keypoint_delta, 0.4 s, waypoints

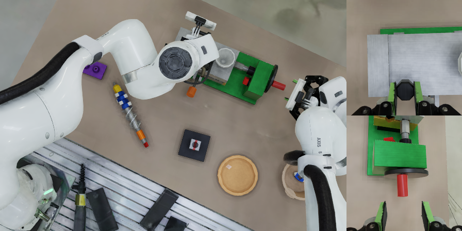R 345 1168 201, -36 82 44, 37 -31 88, 48. L 49 1177 308, 13 94 30, 92 0 -39, 25. Camera 1325, 0 99 11, 100 0 0

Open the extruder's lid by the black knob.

R500500500502499504498501496 L519467548477501506523501487
